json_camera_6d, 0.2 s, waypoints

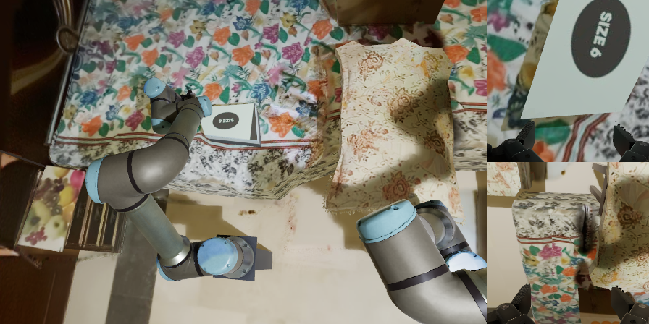R 774 -122 736, 24 -21 95, -97 2 25, 88. L -216 -194 1455, 34 24 91, 23 92 -33, 88. Camera 1372, -25 -29 -92
{"right": {"position": [0.774, -0.122, 0.736], "rotation": [0.068, 0.978, 0.195, -0.969, 0.017, 0.248], "gripper": 0.088}, "left": {"position": [-0.216, -0.194, 1.455], "rotation": [0.909, -0.326, -0.260, 0.235, 0.916, -0.326], "gripper": 0.088}}

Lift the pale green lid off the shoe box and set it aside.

{"right": {"position": [0.774, -0.122, 0.736], "rotation": [0.068, 0.978, 0.195, -0.969, 0.018, 0.248], "gripper": 0.088}, "left": {"position": [-0.221, -0.184, 1.482], "rotation": [0.881, -0.410, -0.237, 0.310, 0.878, -0.366], "gripper": 0.088}}
